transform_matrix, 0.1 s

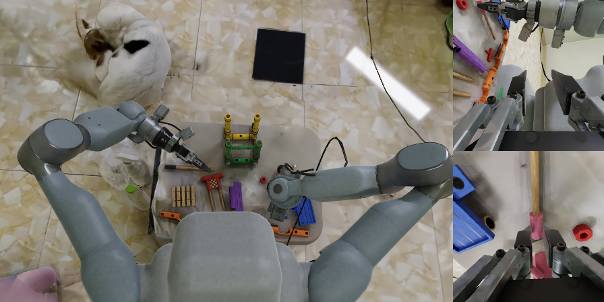R 330 -198 18, 29 -8 -95, 29 96 0, 13. L 348 48 188, -54 -81 -20, -24 -8 97, 29. Camera -4 -2 1285, 35 -1 -94, -1 -100 0
right matrix: -0.912 0.293 0.288 0.330 0.281 0.956 -0.085 -0.198 -0.300 0.004 -0.954 0.018; gripper: 0.013
left matrix: 0.802 -0.245 -0.544 0.348 -0.576 -0.079 -0.814 0.048 0.156 0.966 -0.204 0.188; gripper: 0.029

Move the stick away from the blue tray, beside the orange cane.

right matrix: -0.930 0.213 0.300 0.329 0.207 0.977 -0.051 -0.195 -0.304 0.015 -0.953 0.044; gripper: 0.000
left matrix: 0.803 -0.244 -0.544 0.348 -0.576 -0.079 -0.814 0.048 0.156 0.967 -0.204 0.188; gripper: 0.030
